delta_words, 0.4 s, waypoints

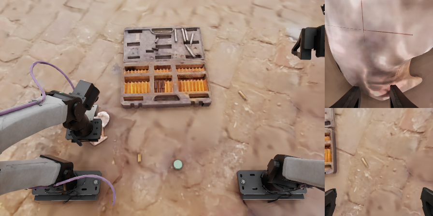R 377 422 363, -1 88 47, 100 1 -1, 90. L -241 716 234, -1 100 -2, 100 1 4, 30. Camera 737, 0 90 44, 100 0 0

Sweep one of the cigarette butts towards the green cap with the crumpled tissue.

R right 0 L right 3 up 2 away 3 tipright 1 close 21
